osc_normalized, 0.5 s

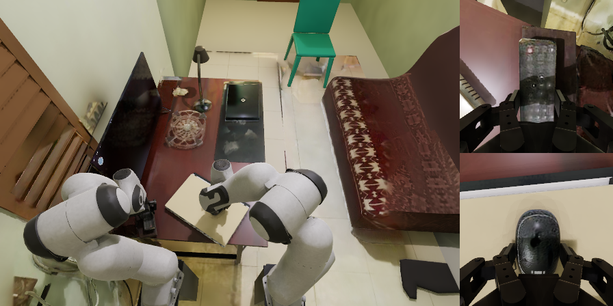R 330 40 66, -10 7 -99, -58 -81 0, 57. L 260 396 57, -15 -4 -99, -37 93 1, 44. Camera -135 -46 1211, 56 3 -83, 5 -100 -1

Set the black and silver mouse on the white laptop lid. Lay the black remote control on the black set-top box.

[-0.002, 0.004, 0.001, -0.003, -0.002, 0.004, -0.81, 0.000, 0.000, -0.004, 0.002, -0.007, 0.006, -0.64]
